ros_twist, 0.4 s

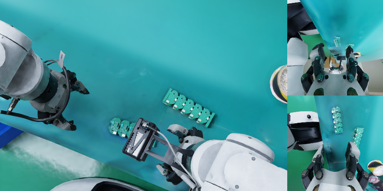R 302 -36 110, 4 40 -91, 100 -8 1, 70. L 313 174 109, -3 -38 -93, 100 -8 0, 65. Camera 246 -3 921, 17 7 -98, 37 -93 0

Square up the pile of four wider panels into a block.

finished: true
